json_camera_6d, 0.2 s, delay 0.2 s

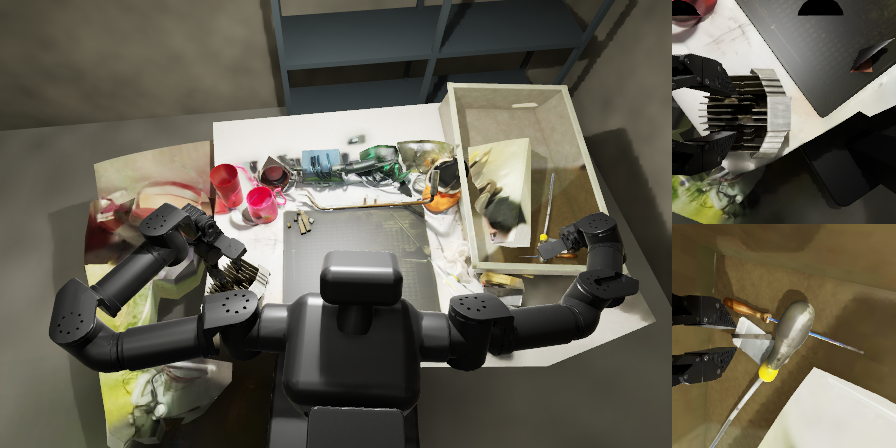R 802 63 1362, 36 17 92, -35 -88 30, 25. L -317 139 1175, 10 54 83, -55 73 -41, 49. Camera 1275, 0 -47 -88
{"right": {"position": [0.802, 0.063, 1.362], "rotation": [-0.862, 0.435, 0.262, -0.354, -0.885, 0.304], "gripper": 0.025}, "left": {"position": [-0.317, 0.139, 1.175], "rotation": [0.827, 0.423, -0.371, -0.554, 0.727, -0.406], "gripper": 0.049}}

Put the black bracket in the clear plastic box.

{"right": {"position": [0.794, 0.045, 1.338], "rotation": [-0.857, 0.442, 0.265, -0.357, -0.879, 0.315], "gripper": 0.026}, "left": {"position": [-0.317, 0.139, 1.176], "rotation": [0.827, 0.423, -0.370, -0.554, 0.727, -0.405], "gripper": 0.049}}
